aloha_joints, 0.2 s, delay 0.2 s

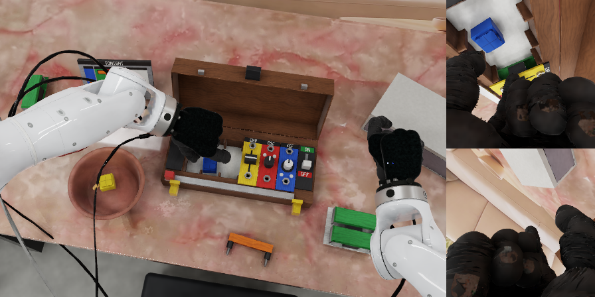R joints -70 -18 27 -116 -72 44 8, 467 -288 186, 54 3 -84, -84 -4 -55, 36, tips 7 -122 200, 5 -171 199, 8 -122 129, 21 -120 123, 31 -118 111. L joints 32 -53 -4 -71 81 -43 29, 427 56 81, -23 -10 -97, 26 -96 4, 39, tips -13 117 191, -12 171 194, -1 122 126, 9 123 120, 18 125 101. Camera 85 -24 957, 38 6 -93, 15 -99 0
[0.551, -0.926, -0.065, -1.244, 1.415, -0.746, 0.505, 0.41, -0.013, 0.117, 0.191, -0.012, 0.171, 0.194, -0.001, 0.122, 0.126, 0.009, 0.123, 0.120, 0.018, 0.125, 0.101, -1.221, -0.323, 0.478, -2.021, -1.250, 0.767, 0.133, 0.37, 0.007, -0.122, 0.200, 0.005, -0.171, 0.199, 0.008, -0.122, 0.129, 0.021, -0.120, 0.123, 0.031, -0.118, 0.111]

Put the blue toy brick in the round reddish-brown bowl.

[0.580, -0.993, -0.028, -1.113, 1.484, -0.710, 0.616, 0.44, -0.013, 0.117, 0.191, -0.012, 0.171, 0.193, -0.001, 0.122, 0.126, 0.009, 0.123, 0.120, 0.018, 0.125, 0.100, -1.221, -0.323, 0.478, -2.021, -1.250, 0.767, 0.133, 0.40, 0.008, -0.122, 0.200, 0.006, -0.171, 0.199, 0.008, -0.122, 0.129, 0.021, -0.120, 0.123, 0.031, -0.118, 0.111]
